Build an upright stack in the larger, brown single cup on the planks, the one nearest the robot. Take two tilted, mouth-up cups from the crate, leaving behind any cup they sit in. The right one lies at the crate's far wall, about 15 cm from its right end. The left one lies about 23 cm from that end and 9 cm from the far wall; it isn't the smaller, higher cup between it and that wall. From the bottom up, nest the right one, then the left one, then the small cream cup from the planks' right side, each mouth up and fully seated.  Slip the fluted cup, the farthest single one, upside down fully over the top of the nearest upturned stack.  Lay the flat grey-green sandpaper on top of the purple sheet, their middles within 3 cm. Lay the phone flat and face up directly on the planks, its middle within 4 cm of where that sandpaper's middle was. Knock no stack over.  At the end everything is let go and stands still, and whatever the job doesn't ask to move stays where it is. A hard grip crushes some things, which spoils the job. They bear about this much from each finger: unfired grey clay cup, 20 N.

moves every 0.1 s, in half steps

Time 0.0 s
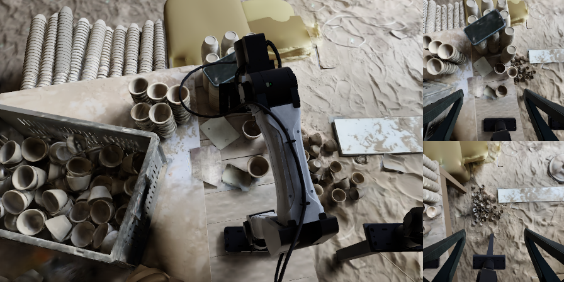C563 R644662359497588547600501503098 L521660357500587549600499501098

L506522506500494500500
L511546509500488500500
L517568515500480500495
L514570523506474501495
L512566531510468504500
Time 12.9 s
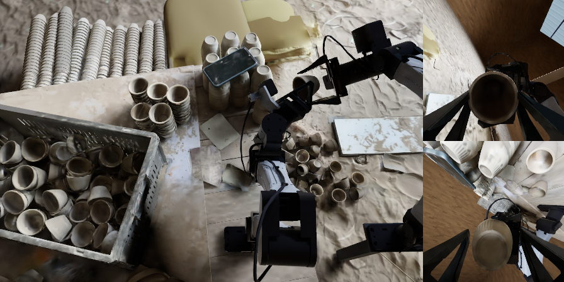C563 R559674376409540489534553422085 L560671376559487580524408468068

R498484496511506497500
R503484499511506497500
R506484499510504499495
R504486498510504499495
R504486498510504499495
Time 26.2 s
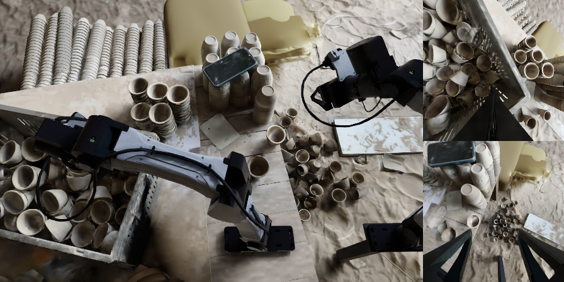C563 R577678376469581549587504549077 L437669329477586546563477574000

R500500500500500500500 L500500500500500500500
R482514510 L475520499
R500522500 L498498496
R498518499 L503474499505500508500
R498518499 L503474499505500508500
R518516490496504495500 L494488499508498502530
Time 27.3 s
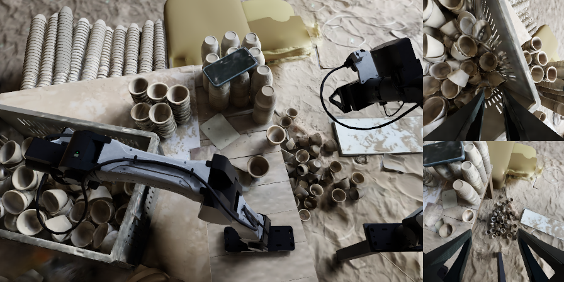C563 R587675372472582551590504543077 L430679326483586549554467577030

R589510459488516488500 L457566504527490472500
R584514463488516485500 L459556505527490475500
R560518471490510486500 L473534509520494482500
R541516479490506489500 L474526512520494487500
R531518484490504489500 L475518513519494488500
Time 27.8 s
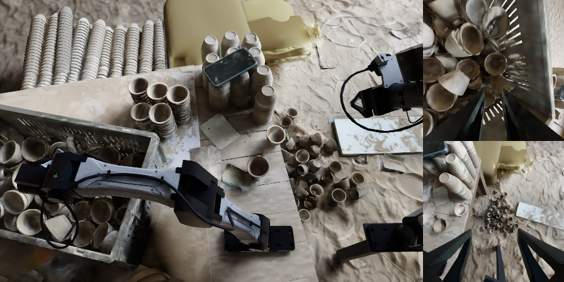C563 R599674367479584550594503535077 L424690324492583555543453577030

R532518487492504490500 L473520509520494487500
R530516486494504491500 L474524505518494485500
R527514486494502491500 L481524505516496486500
R521512489494500491500 L490514508514498490500
R513514494495500492500 L494508510514498490500
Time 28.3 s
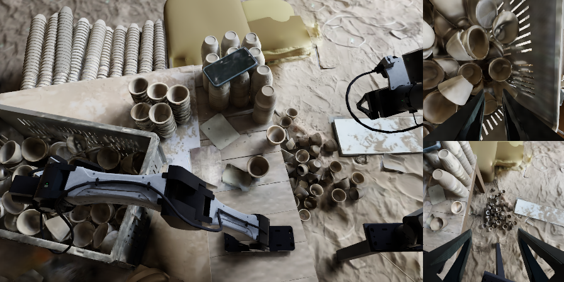C563 R603674365481585549594502533077 L420695324494580560538447576030

R509514496495500492500 L494508510514498490500
R508512495497500493500 L490512508514496490500
R508512495497500493500 L491518506513496487500
R508512495497500493500 L491516506512498488500
R507510497497500493500 L493510507511498490500
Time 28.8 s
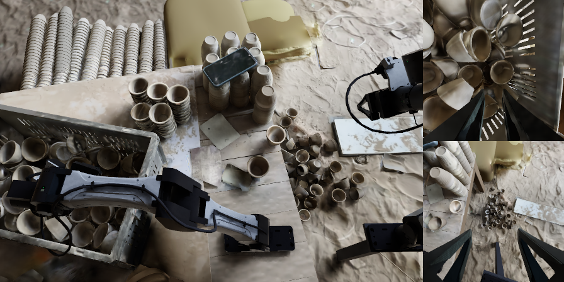C563 R604675365482586549595501533077 L418697324495578562535443575030

R506508499 L498504508510500492500
R503506499 L502500508509500494500
R502504501 L502500508509500494500
R499504502 L503502507509500494500
L503502507509500494500
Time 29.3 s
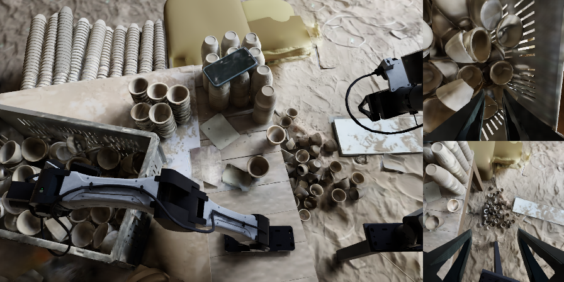C563 R604675364484586548595499533077 L418697324496577563534441574030

L501502506506500494500
L501502506
hold
hold
hold
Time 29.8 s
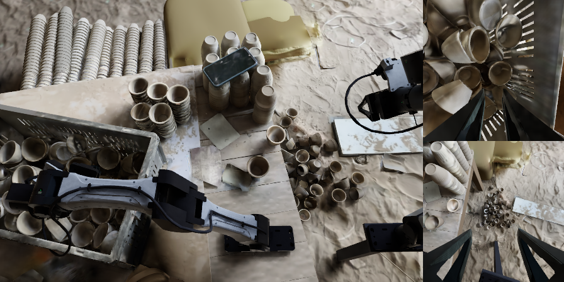C563 R604676364484586548595499533077 L418697324497576565532439572030

hold
hold
hold
L501518510494500499500
L502534520489500498500
L505556529484500495500
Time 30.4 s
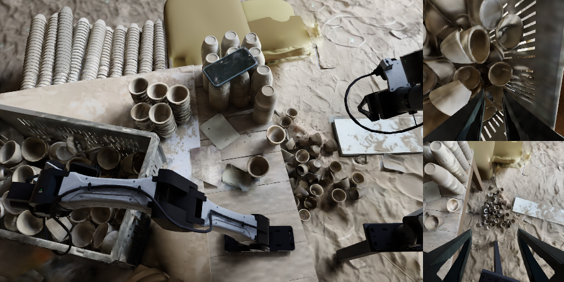C563 R604676364484586548595499533077 L418699326498576565531439573030

L507568535480502495500
L501554524482500498500
L496546514485498502500
L494546506486498501500
L494538501487498502500
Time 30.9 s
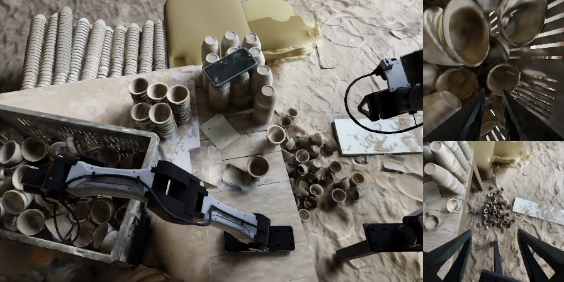C563 R604676364484586548595499533077 L419706332501580560530443576030

L493532503491498504500
L498536508492500502500
L499536509493500500500
L499526506492500502500
L499530506493500500500
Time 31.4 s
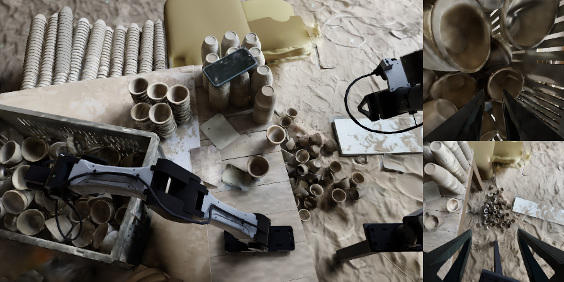C563 R604676364484586548595499533077 L419709334500581559531443577030

L500534504493500500500
L501534506493500500500
L501536506493500500500
L500530504493500500500
L499524502493500500500
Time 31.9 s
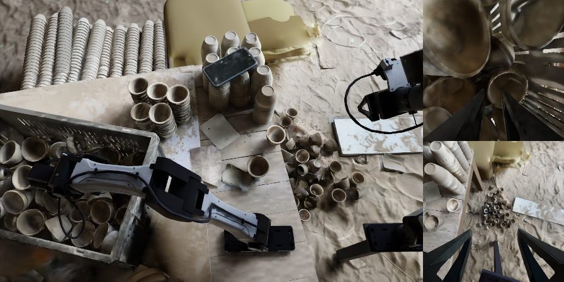C563 R604676364484586548595499533077 L419712335500580559531443577030

L499522497493500500500
L500522496493500500500
L500522496493500500500
L500522496493500500500
L502518497494500499500
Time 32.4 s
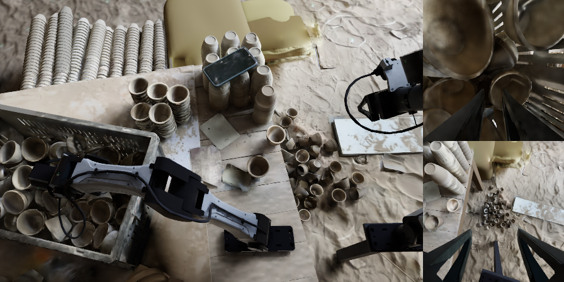C563 R604676364484586548595499533077 L419713335500581558531445578030

L501512498
L501506498
hold
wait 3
L501502503
L501506506
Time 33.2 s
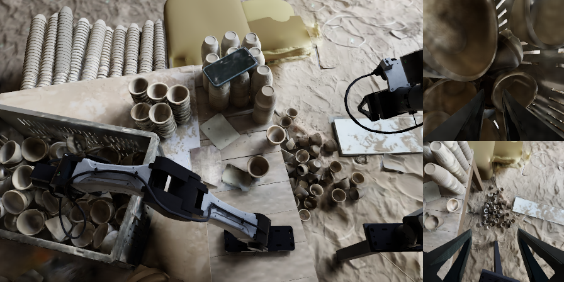C563 R604676364484586548595499533077 L419715335500582557530446578030

L501506506
L500504504
L498500503499500502470
L498500503499500502470
L499500502500500500489
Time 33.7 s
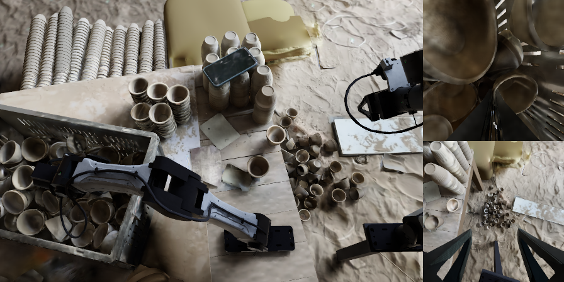C563 R604676364484586548595499533077 L419715335500582557530445578006

L500502500497500501495
L501502498497500501495
L501502498497500501495
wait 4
L501498498
L502494497
L501482491
L499470486
L498456477
L495444474
L498428473505502503496
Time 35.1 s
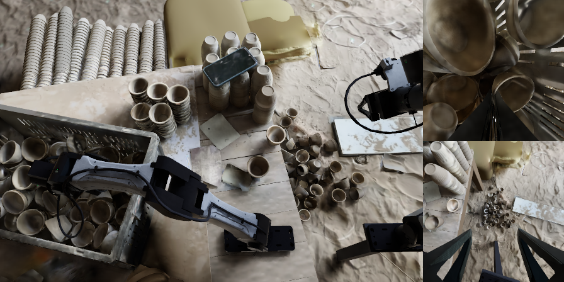C563 R604676364484586548595499533077 L419711334500584554531449580005

L500416474507504504496
L511396474509508515497
L524378480510512525497
L542354486511518535497
L548316490513520548497
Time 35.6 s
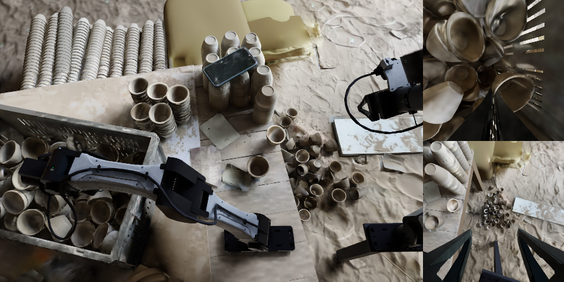C563 R604676365484586548595499533077 L422697330496584554540452578005

L564302495513524555497
L582312497510528553497
L613352499504532543497
L634384503500536535497
L658426511494538522497
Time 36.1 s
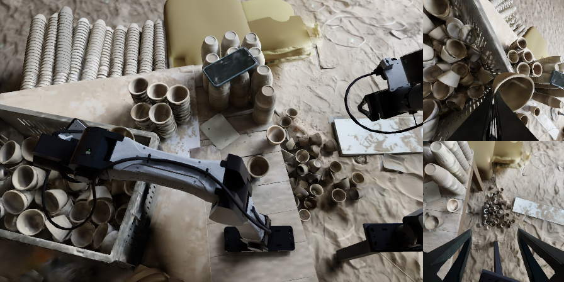C563 R604676365484586548595499533077 L440670329483581556563466569005

L666446513492538516497
L668474510488536512497
L666494506488534509497
L658516503484534507497
L650532501484532507497
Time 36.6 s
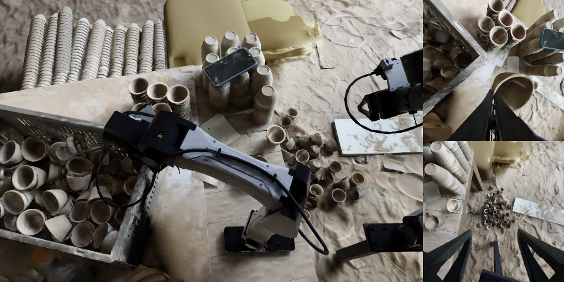C563 R604676365484586548595499533077 L475672332495588547580475555005

L638552501482532506497
L628564499480530506497
L614572502481528507497
L606576504481526507497
L602580506484524507497
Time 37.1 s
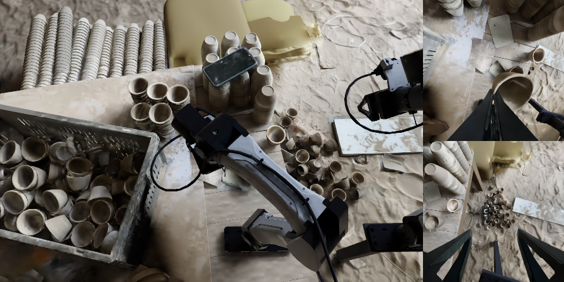C563 R604676365484586548595499533077 L505690331507596527593484534005

L600580510484522507497
L591574512487516506497
L585568515488512504497
L562548517495504504497
L545532518499498502497
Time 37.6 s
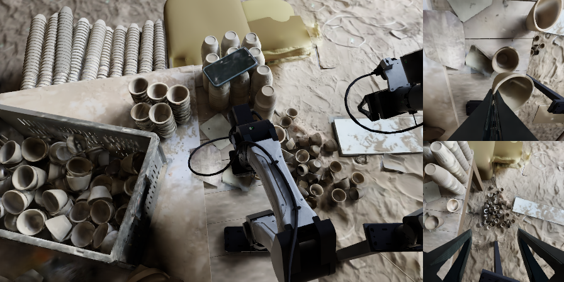C563 R604676365484586548595499533077 L526708330508599509598490515005

L521512520504492500497
L506500518508490498497
L501492514509490496497
L503488511508492495497
L502488508507494497497
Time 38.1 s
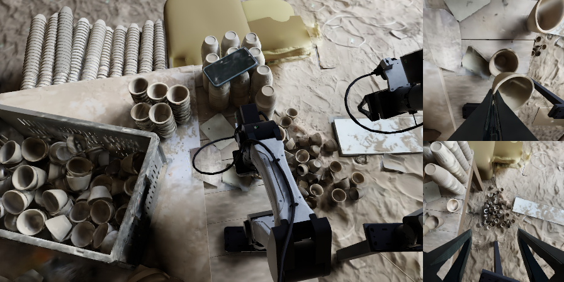C563 R604676365484586548595499533077 L527710331507599509598492518005

L502488508507494497497
L502488508507496497497
L503488507507498497497
L503490507507500497497
L503490507
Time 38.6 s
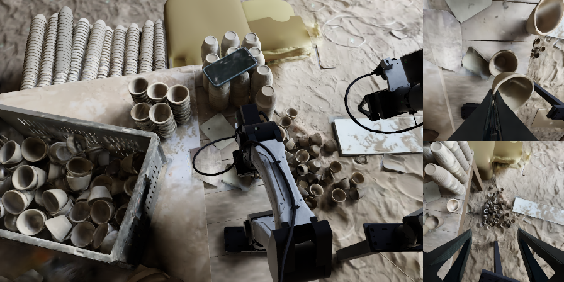C563 R604676365484586548595499533077 L527709332507599511598491519005

L503492507
L501494506
L501496503
hold
hold
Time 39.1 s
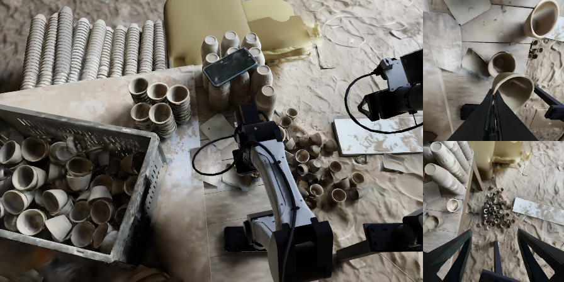C563 R604676365484586548595499533077 L527709332508599512597489520005

hold
L498504515497500493497
L495510527497500486497
L495526535494502482497
L497540536495504481497
L503548525499506486497
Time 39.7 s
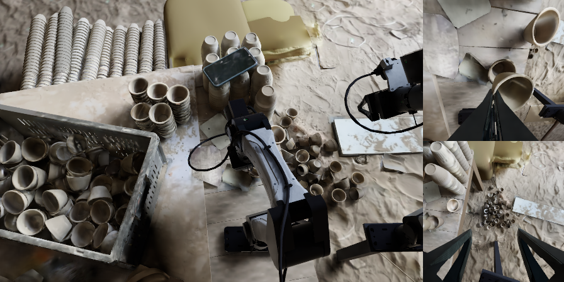C563 R604676365484586548595499533077 L525712337516598510596482522005

L505548515501504491497
L508544502500504496497
L508542495
L506540494
L506538494
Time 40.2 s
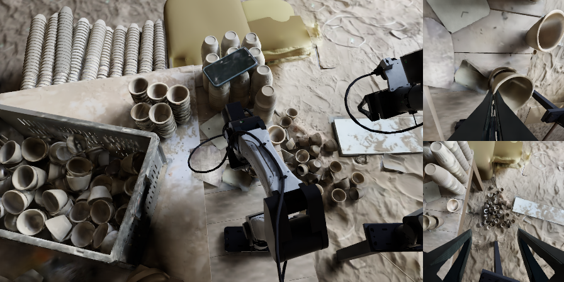C563 R604676365484586548595499533077 L525717340518598512596480521005

L505532491
L505532491
L506532490495502497497
L507536488495502497497
L506534487495502497497
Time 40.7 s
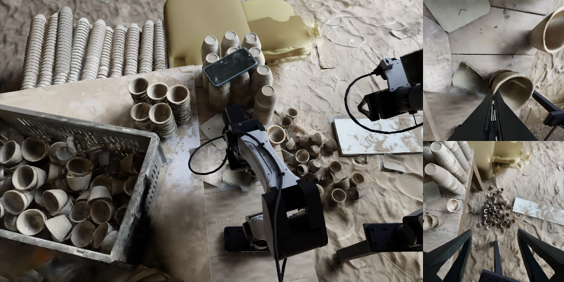C563 R604676365484586548595499533077 L525721340518598512596480520005

L506528487495502497497
L505522489495502497497
L505518489495502497517
L506518487492502498517
L507518485492502498513
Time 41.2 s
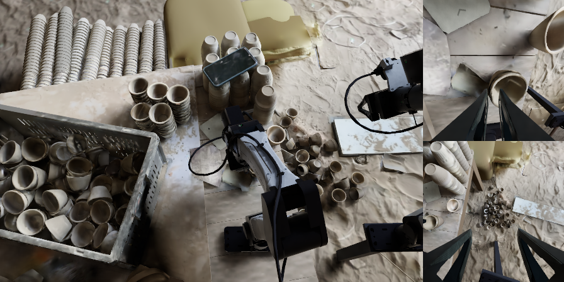C563 R604676365484586548595499533077 L525721340518597513596480520020

L507518485492502498500
L506516487494502499500
L505510489
L503504495
hold
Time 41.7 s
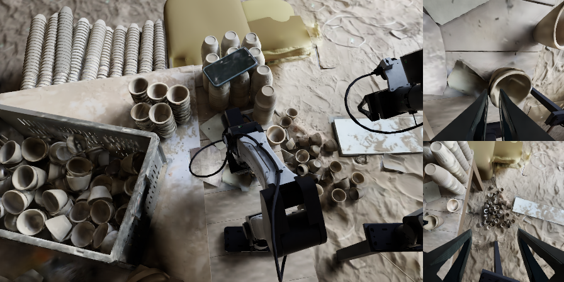C563 R604676365484586548595499533077 L526723339519598510596479520020

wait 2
L497478498
L495456497
L479424496502496504500
L462400497505492508500
L425390489507482519500
L397394476507476528500
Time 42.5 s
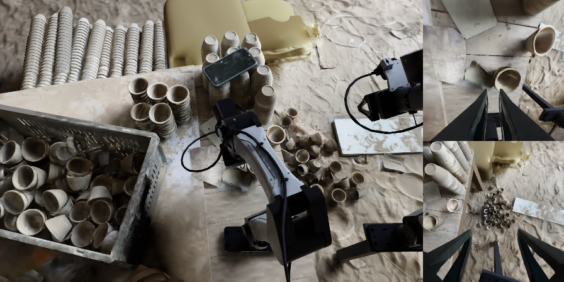C563 R604676365484586548595499533077 L519709340515598516595481525020

L375400467505472534506
L367402465504472535506
L366400466503474537506
L364400470504474540500
L361408473503474537500
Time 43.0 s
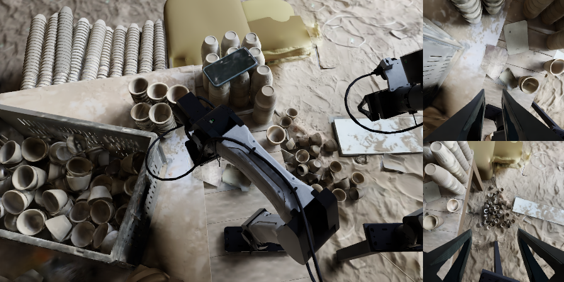C563 R604676365484586548595499533077 L492690335490597523589498546029

L358414476501474536500
L349426482501474533500
L343432488499474532500
L335448492499474528500
L328458500498476527500
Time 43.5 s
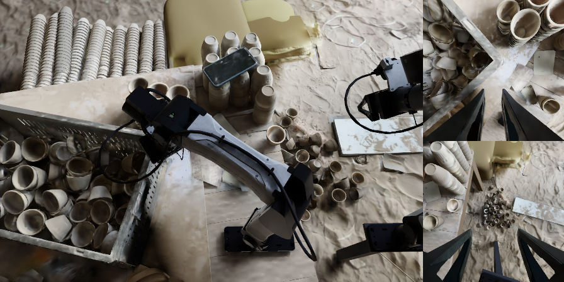C563 R604676365484586548595499533077 L462679333471594520578511562029

L326474501499478525500
L324486500497478524500
L331502492498480522500
L336512488498482522500
L347528481497484520500
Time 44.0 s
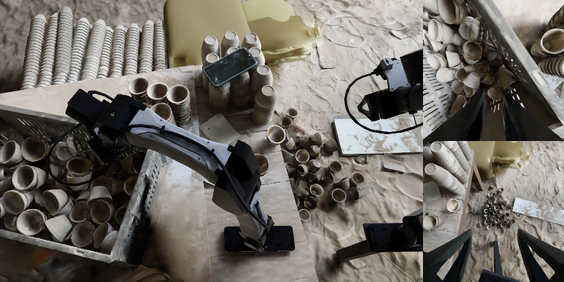C563 R604676365484586548595499533077 L431683333463592514568517571029

L354536478497486520500
L363542474497488520500
L369544473499488521500
L390530477499490521500
L407516483499492521500
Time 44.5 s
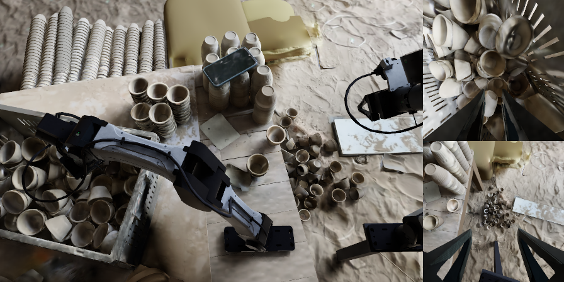C563 R604676365484586548595499533077 L410697328460591510563520575029

L437494492500496519500
L455480496499496516500
L467476496501496514500
L473478495499496513500
L475486494498496511500
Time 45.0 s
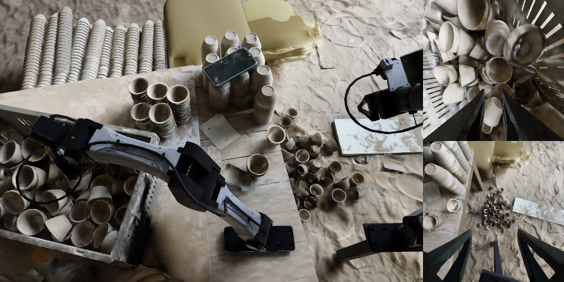C563 R604676365484586548595499533077 L406697328456589510562522576029

L478486494499496509500
L480488495499496509500
L486492496499498506500
L491496495
L497498498
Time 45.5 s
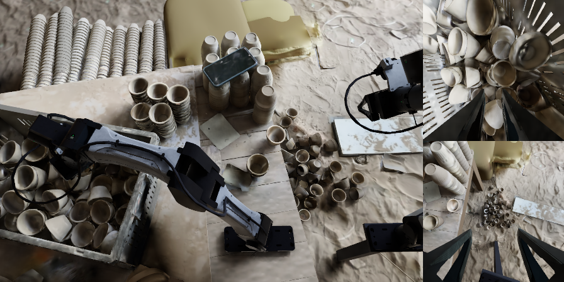C563 R604676365484586548595499533077 L403695327453588509560525576029

hold
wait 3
L489520503
L479538504
L480538502
L480540502
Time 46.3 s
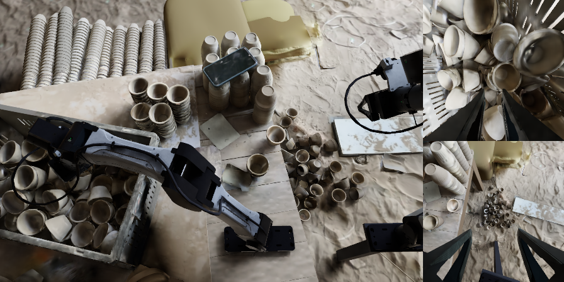C563 R604676365484586548595499533077 L401700327453588508560525576029

L482534503
L486526503
L488530504
L491530504
L491530504
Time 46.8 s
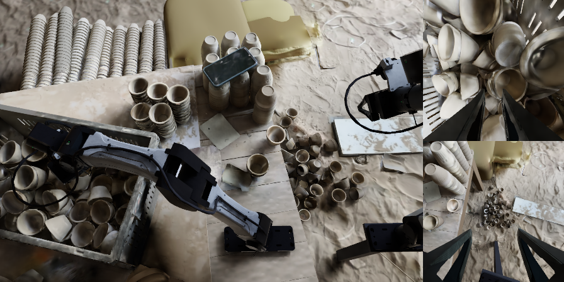C563 R604676365484586548595499533077 L397704328452587508560525576029

L494522501
L494520501
L494520501
L494526501
L493528503
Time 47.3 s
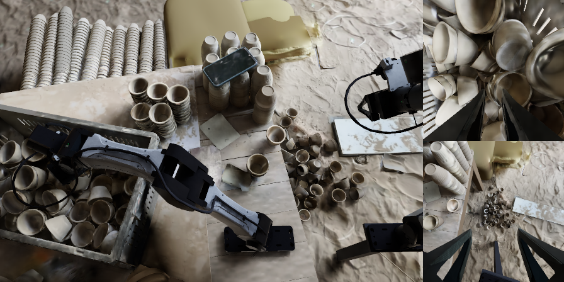C563 R604676365484586548595499533077 L396707328452587508560525576029

L496520502
L499514502
L502508501
L502504501
L503506502
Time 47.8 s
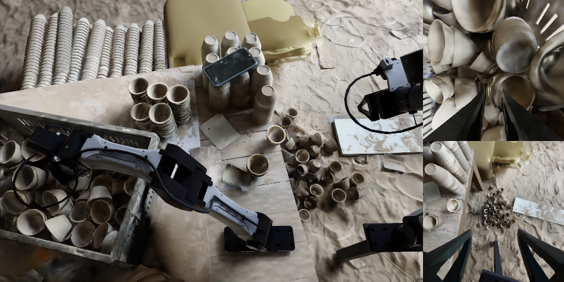C563 R604676365484586548595499533077 L395709328452587508560525576029

L504506500
L504506500
L504506500
L504506500
L504506500
L504504500
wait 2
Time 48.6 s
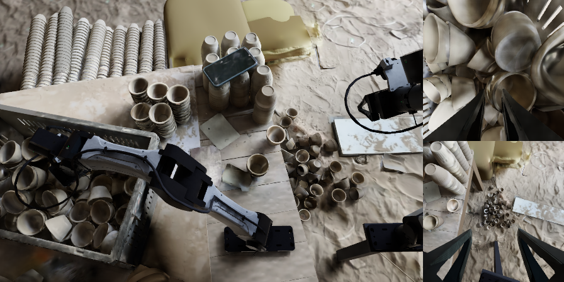C563 R604676365484586548595499533077 L395710328453588508560525576029

L499494502
L499494502
L499494502
L499494502
L499494502
L499494502
L499496502
L499494502
L499496502
L499494502
L499496502
L499494502
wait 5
L503498499
L504496498
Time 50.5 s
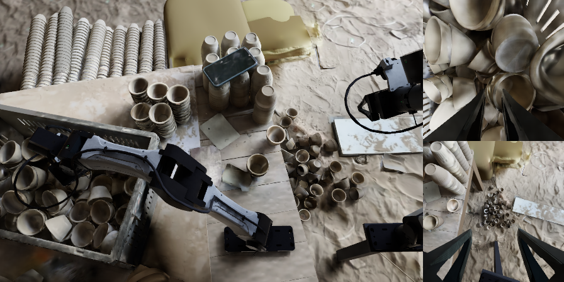C563 R604676365484586548595499533077 L395709328453588508560525576029

L503496499498500499472
L503496499500500500472
L501494498500500500489
L505504489
L504502490
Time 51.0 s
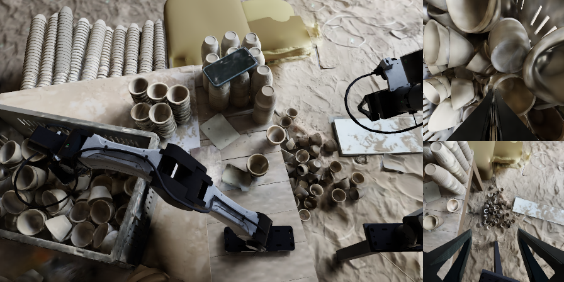C563 R604676365484586548595499533077 L396709329454588510561523576005

L500502493
L499490490
L501478487
L501468484
L501458479
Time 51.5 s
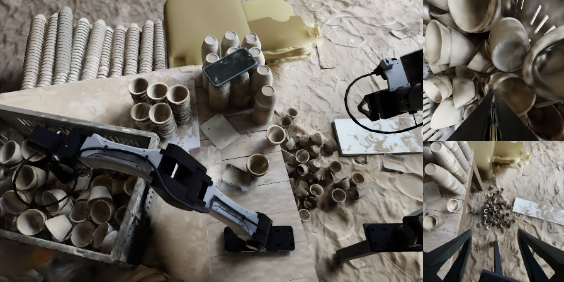C563 R604676365484586548595499533077 L396707328454588510561524576005

L499452476
L498452473
L504450474
L504446474
L513430475
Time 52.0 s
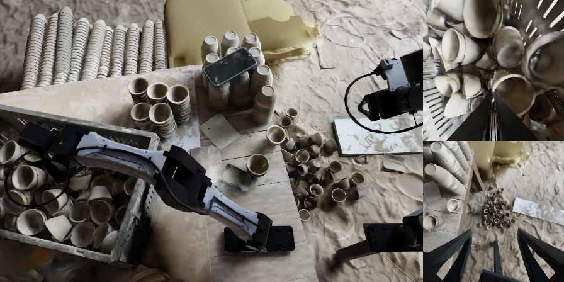C563 R604676365484586548595499533077 L397700327455589511562522575005

L524414477498498503496
L547390482501504506496
L575374492504512505496
L604356503507520504496
L622350512511524505496
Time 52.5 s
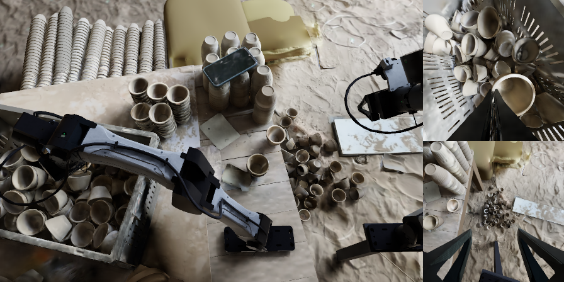C563 R604676365484586548595499533077 L407681323454588512564524573005

L644378518513526498496
L660410526512528491496
L677452534508528484496
L678474539508528479496
L679490538506526478496
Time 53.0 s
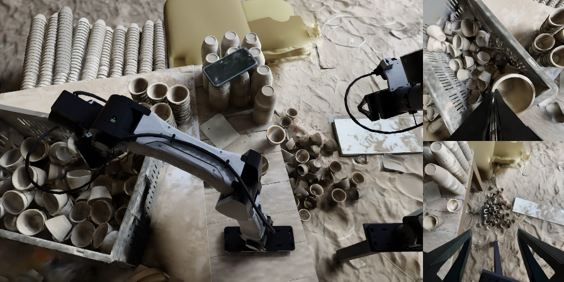C563 R604676365484586548595499533077 L437664325459589521575519564005

L675492533508524479496
L675502528508522479496
L676510527508520479496
L672532522509520477496
L668548517510520476496
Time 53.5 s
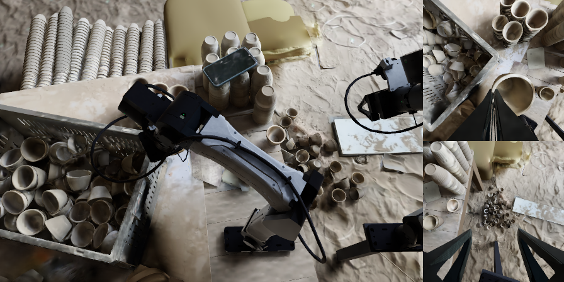C563 R604676365484586548595499533077 L472666329473592528586510550005

L657570512509520475496
L648582511510522476496
L638592512511522479496
L630594514513520480496
L626594517514520481496
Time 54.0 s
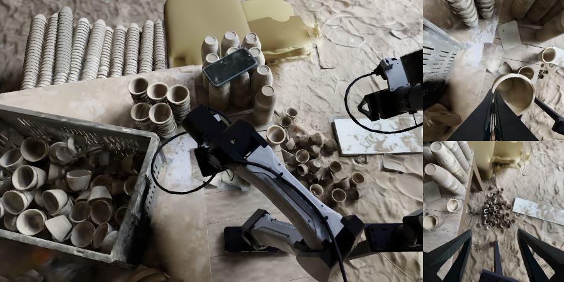C563 R604676365484586548595499533077 L503685328491594532594498534005

L623594517515520479496
L617590516514518481496
L610582516513514480496
L586562518512508481496
L564544518510500483496
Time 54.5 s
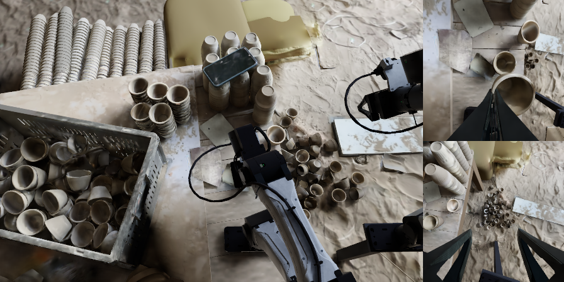C563 R604676365484586548595499533077 L525703327505593536598488517005

L535522519510494487496
L518510516508494491496
L509502512506494494496
L508502510503496495496
L507504507501498494496
